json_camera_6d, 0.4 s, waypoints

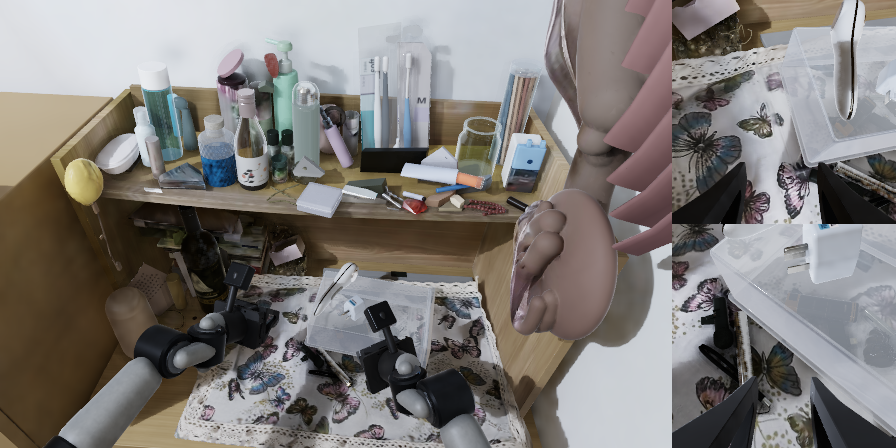R 60 246 812, -41 5 91, 88 -25 40, 30. L -136 173 829, 47 -3 88, 87 15 -46, 40. Camera 803, 2 -76 -65
{"right": {"position": [0.060, 0.246, 0.812], "rotation": [-0.249, -0.967, -0.060, 0.880, -0.252, 0.404], "gripper": 0.030}, "left": {"position": [-0.136, 0.173, 0.829], "rotation": [0.119, -0.988, -0.102, 0.874, 0.153, -0.462], "gripper": 0.040}}

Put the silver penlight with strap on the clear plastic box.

{"right": {"position": [0.033, 0.267, 0.815], "rotation": [-0.400, -0.916, -0.020, 0.809, -0.363, 0.462], "gripper": 0.031}, "left": {"position": [-0.132, 0.173, 0.828], "rotation": [0.114, -0.987, -0.109, 0.868, 0.152, -0.473], "gripper": 0.040}}
